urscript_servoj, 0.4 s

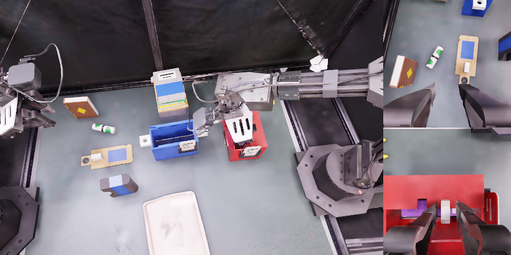R joints -24 6 20 -9 85 -20, 150 -232 118, -3 -37 -93, -100 4 2, 22. L joints 58 -26 36 -19 62 52, 213 269 200, 7 -42 -91, -99 -16 0, 27. Camera -122 -38 732, 43 -6 -90, -14 -99 0
servoj([-0.4264, 0.1018, 0.3455, -0.1510, 1.4866, -0.3491]) # right
rq_move(151) # right
servoj([1.0175, -0.4554, 0.6260, -0.3291, 1.0757, 0.9156]) # left
rq_move(126) # left

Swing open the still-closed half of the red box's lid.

servoj([-0.4223, 0.0972, 0.3484, -0.1576, 1.4808, -0.3501]) # right
rq_move(221) # right
